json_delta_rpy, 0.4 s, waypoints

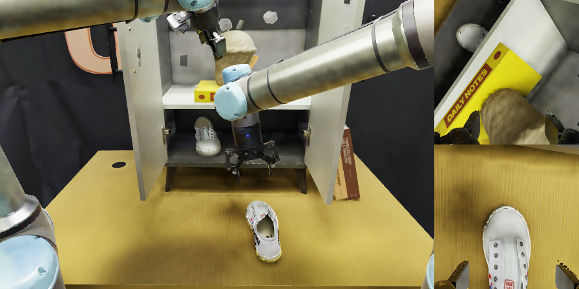R 417 -59 147, -4 -18 -98, 4 -98 18, 88. L 534 66 498, 71 -7 -70, 61 56 56, 70. Camera -361 7 591, 92 5 -40, 4 -100 -2

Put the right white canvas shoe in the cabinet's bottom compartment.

{"right": {"position": {"x": -43.6, "y": -3.2, "z": -38.9}, "rotation": {"roll": -4.0, "pitch": 18.8, "yaw": 0.2}}, "left": {"position": {"x": 0.0, "y": 0.0, "z": -0.1}, "rotation": {"roll": 0.0, "pitch": 0.0, "yaw": 0.1}}}
